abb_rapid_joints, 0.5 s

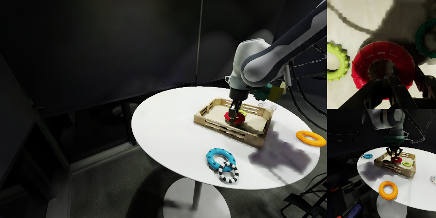R joints -1 25 1 -118 -5 142 -15, 591 -1 34, -1 -1 -100, -34 94 -1, 29. Camera 279 552 403, 77 -42 -48, -49 -87 -4
MoveAbsJ [-1.4,25.5,1.5,-118.3,-4.8,142.1,-15.0], vmax, fine, tool0;
g_MoveTo 29.2;

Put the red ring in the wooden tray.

MoveAbsJ [-1.6,27.1,1.9,-117.5,-4.5,143.6,-15.8], vmax, fine, tool0;
g_MoveTo 0.5;
